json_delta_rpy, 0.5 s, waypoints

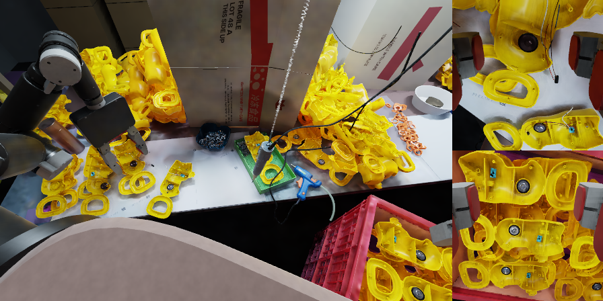R 339 -422 229, 0 1 -100, 0 -100 -1, 106. L 316 520 72, -6 1 -100, 96 -29 -6, 98. Base. Head 22 54. Camera 72 29 691, 55 22 -81, 37 -93 -1

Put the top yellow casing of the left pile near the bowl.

{"right": {"position": {"x": -0.3, "y": -0.6, "z": 0.0}, "rotation": {"roll": -0.1, "pitch": 0.0, "yaw": -0.1}}, "left": {"position": {"x": -0.6, "y": 1.6, "z": -27.1}, "rotation": {"roll": 0.0, "pitch": -0.2, "yaw": -0.2}, "grip": 0.92}, "head": {"pan": -0.2, "tilt": -0.2}}
